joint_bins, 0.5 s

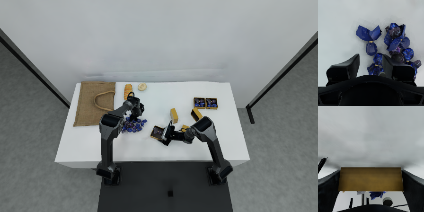R joints 31 132 -42 -34 -46 4, 269 8 16, 29 71 -64, -93 38 0, 84. L joints -19 126 -83 2 52 -77, 382 181 68, 0 0 -100, -85 53 0, 46. Camera -116 29 1141, 48 0 -88, 0 -100 0

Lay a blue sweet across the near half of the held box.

128 128 128 128 128 128 212 129 150 131 128 105 127 105
